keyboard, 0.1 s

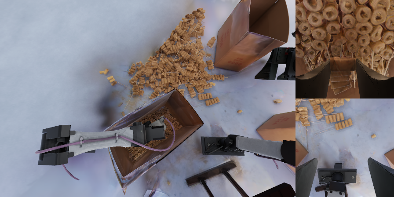R 467 414 213, -1 89 46, 100 2 -2, 87. L -35 704 -9, 14 99 7, 51 -1 -86, 41. Camera 830, -1 96 28, 100 1 0

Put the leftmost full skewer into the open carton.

L> x7
